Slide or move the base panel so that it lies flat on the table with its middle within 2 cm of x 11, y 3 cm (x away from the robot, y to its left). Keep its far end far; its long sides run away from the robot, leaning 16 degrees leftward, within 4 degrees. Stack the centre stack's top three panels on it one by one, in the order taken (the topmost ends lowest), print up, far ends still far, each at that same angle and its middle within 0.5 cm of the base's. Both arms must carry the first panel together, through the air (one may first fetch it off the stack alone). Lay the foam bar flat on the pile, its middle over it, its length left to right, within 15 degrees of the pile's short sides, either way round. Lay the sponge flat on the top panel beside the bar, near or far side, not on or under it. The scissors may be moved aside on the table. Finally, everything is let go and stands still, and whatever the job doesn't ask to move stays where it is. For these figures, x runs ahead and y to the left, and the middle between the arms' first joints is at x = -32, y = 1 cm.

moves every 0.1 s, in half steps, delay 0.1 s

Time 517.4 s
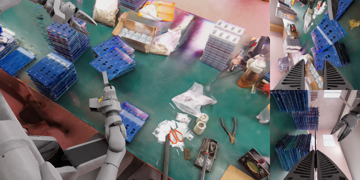C554 R458719432478500598499400500004e450702271 L442687479574567502434573481058e324636418

R523500429500492502496
R521500429500492502496
R521500427500490500496
R522502431500490500496
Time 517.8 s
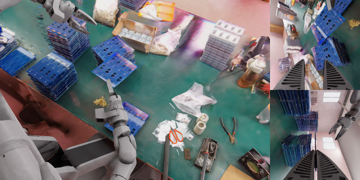C554 R464719418473500596499400500004e457700262 L442687479574567502434573481058e325636418

R524504432500490502496
R525508430498490502496 Le500490500
R527512430498490500496 Le500488500
R526518432500490502496
